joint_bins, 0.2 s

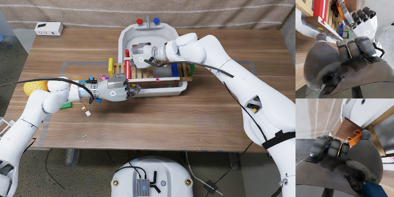R joints 17 -22 -76 -58 -104 37 -27, 718 36 160, 79 5 -61, 4 -100 -3, 64, tips -57 -126 235, -55 -204 235, -20 -142 134, 1 -143 131, 21 -149 123. L joints 20 50 44 -84 114 -24 59, 581 83 144, 78 -39 -48, -17 -89 43, 45, tips -69 139 220, -69 194 221, -32 149 122, -11 150 120, 9 156 112. Camera 158 9 845, 46 1 -89, -1 -100 -1

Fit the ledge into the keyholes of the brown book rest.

127 126 129 125 128 127 130 224 128 128 128 128 128 128 128 128 128 128 128 128 128 128 128 138 135 122 122 116 130 121 124 128 128 128 128 128 128 128 128 128 128 128 128 128 128 128
